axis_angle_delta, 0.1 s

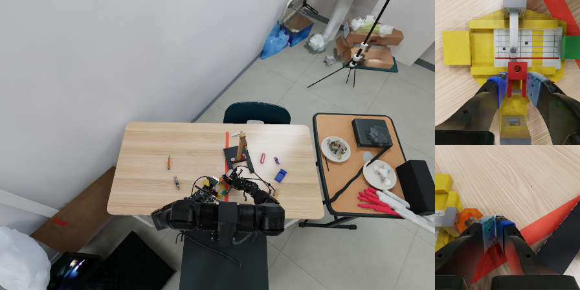R 310 18 20, 46 78 -43, 86 -51 0, 0. L 216 72 24, 41 -26 -87, -51 -86 2, 18. Camera -160 24 1328, 46 2 -89, 4 -100 0

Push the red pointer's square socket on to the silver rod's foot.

right position: 0.0 0.0 0.0
left position: 0.2 0.1 0.1; rotation: 0.13 -0.59 0.79 0.3; gripper: 0.0
